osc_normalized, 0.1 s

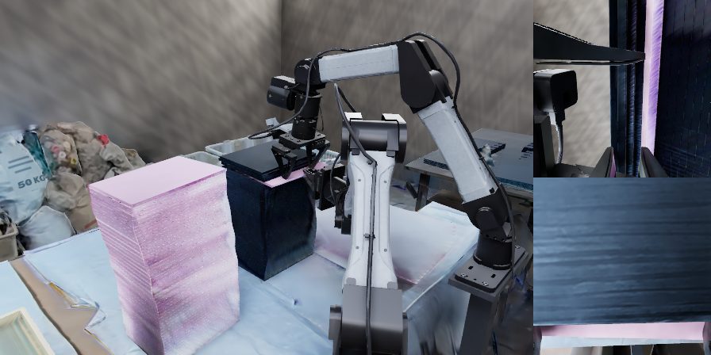R 454 -178 315, 15 -2 -99, -2 -100 2, 98. L 416 -171 310, 98 -20 9, 8 -4 -100, 16. Camera -188 589 655, 66 -67 -34, -71 -70 0

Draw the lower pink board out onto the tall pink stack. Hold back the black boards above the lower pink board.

[0.000, 0.000, -0.004, 0.000, 0.000, 0.000, -1.00, 0.011, -0.015, -0.004, 0.000, -0.005, 0.001, 0.67]
